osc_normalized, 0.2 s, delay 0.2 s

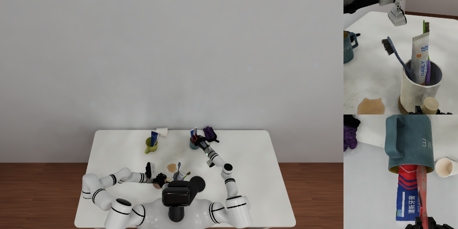R 539 -154 185, 85 48 -22, -50 87 -3, 13. L 262 44 98, 12 -73 -67, -99 -16 -1, 22. Camera -162 41 1469, 57 -2 -82, -3 -100 1

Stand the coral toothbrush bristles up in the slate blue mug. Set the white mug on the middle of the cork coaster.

[-0.001, 0.002, -0.097, 0.000, 0.000, 0.000, 1.00, -0.002, 0.000, -0.035, 0.000, 0.000, 0.000, 1.00]
